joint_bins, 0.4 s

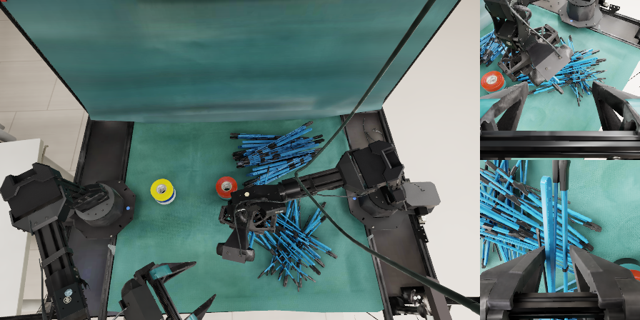R joints 11 28 -22 6 93 -64, -107 -26 158, -6 -19 -98, 25 95 -20, 20. L joints -60 12 -16 64 94 -88, -259 96 365, 49 -76 -43, -84 -54 1, 70. Camera -287 19 980, 43 -2 -90, -4 -100 0

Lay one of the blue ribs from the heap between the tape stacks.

118 151 83 121 140 103 1 128 128 128 128 128 128 255
